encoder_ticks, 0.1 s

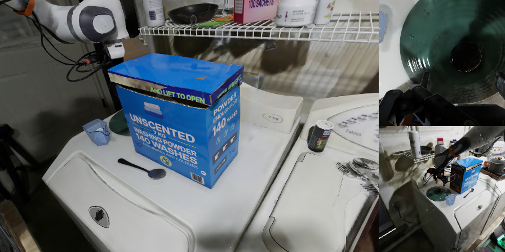R joints 21 14 -9 -114 1 129 87, 584 128 103, 0 -1 -100, 96 28 0, 79. Camera 194 -504 439, 61 55 -57, 63 -78 -9
2285,2209,1949,746,2059,3513,3035,79

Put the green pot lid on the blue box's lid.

2285,2239,1954,783,2068,3504,3032,79
